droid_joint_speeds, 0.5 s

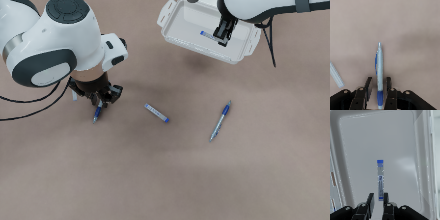R joints 17 30 20 -102 -11 129 -19, 530 -163 112, -1 -2 -100, 87 -49 0, 19. L joints -21 27 -21 -128 20 151 -44, 397 160 16, 0 0 -100, -24 -97 -1, 28. Camera 0 -3 799, 43 -1 -90, 0 -100 1

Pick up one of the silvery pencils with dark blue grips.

[0.00, 0.00, 0.00, 0.00, 0.00, 0.00, 0.00, 0.78, -0.01, 0.01, 0.01, 0.00, 0.01, 0.01, 0.00, 0.68]
